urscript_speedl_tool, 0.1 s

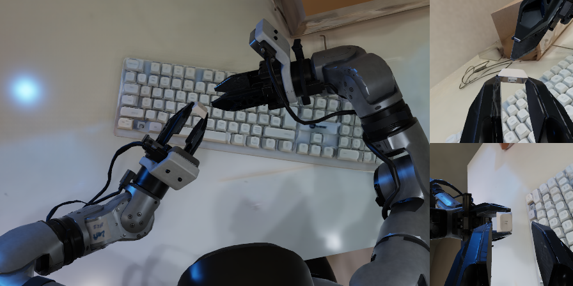R 9 825 204, -95 27 -14, 10 71 70, 34. L -27 843 181, 53 1 85, 78 40 -49, 21. Camera 953, 0 99 16, 100 0 0

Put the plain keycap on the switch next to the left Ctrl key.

speedl(in_tool([-0.008, -0.003, 0.013, 0.00, 0.00, 0.00]), a=5) # right
rq_move(145) # right
speedl(in_tool([0.000, 0.000, 0.000, 0.00, 0.00, 0.00]), a=5) # left
rq_move(224) # left
